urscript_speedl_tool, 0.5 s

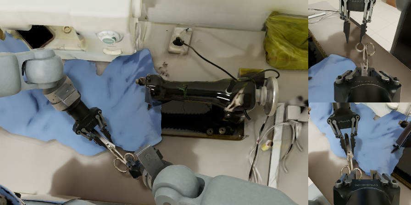R -54 1089 225, -33 83 44, 80 0 59, 36. L -129 1117 254, 51 71 -49, -69 0 -72, 18. Camera 1190, 0 95 32, 100 0 0

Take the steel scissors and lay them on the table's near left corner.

speedl(in_tool([-0.043, 0.109, -0.016, -0.24, -0.01, 0.37]), a=5) # right
rq_move(164) # right
speedl(in_tool([-0.046, 0.098, -0.043, 0.17, 0.01, -0.16]), a=5) # left
rq_move(255) # left
